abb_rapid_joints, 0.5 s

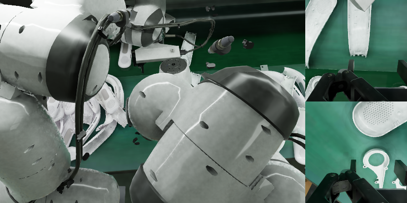R joints -65 -25 109 -159 46 149 124, 282 -67 26, -10 -14 -99, 82 -57 0, 65. L joints -6 12 -15 -131 0 137 -29, 470 39 120, -11 -1 -99, -12 99 0, 73. Camera -96 11 939, 47 3 -88, 2 -100 -2
T_ROB_R: MoveAbsJ [-65.4,-25.0,109.3,-158.8,46.1,148.6,123.8], vmax, fine, tool0;
T_ROB_R: g_MoveTo 65.3;
T_ROB_L: MoveAbsJ [-5.8,11.5,-14.9,-130.9,0.0,136.6,-28.6], vmax, fine, tool0;
T_ROB_L: g_MoveTo 73.3;

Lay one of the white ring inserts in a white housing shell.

T_ROB_R: MoveAbsJ [-67.6,-25.1,111.7,-158.7,47.4,150.2,121.9], vmax, fine, tool0;
T_ROB_R: g_MoveTo 65.5;
T_ROB_L: g_MoveTo 73.9;
